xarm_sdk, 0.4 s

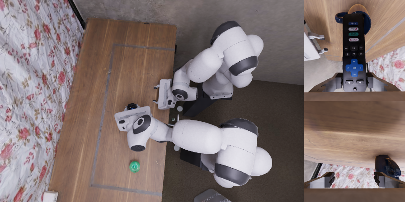R 414 -126 104, 89 -4 -46, 0 100 -10, 78. L 539 5 248, 26 -81 -53, 95 31 -2, 41. Camera 402 221 1252, 2 -25 -97, -100 -9 0
right.set_servo_cartesian([413.6, -125.7, 103.7, -167.8, 62.1, -168.9])
right.set_gripper_position(850)
left.set_servo_cartesian([538.9, 5.2, 247.6, -178.1, 57.7, 109.9])
left.set_gripper_position(451)

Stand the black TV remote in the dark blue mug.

right.set_servo_cartesian([413.8, -125.8, 103.8, -167.7, 62.1, -168.8])
left.set_servo_cartesian([551.6, -7.1, 247.9, -178.5, 69.5, 108.4])
left.set_gripper_position(369)
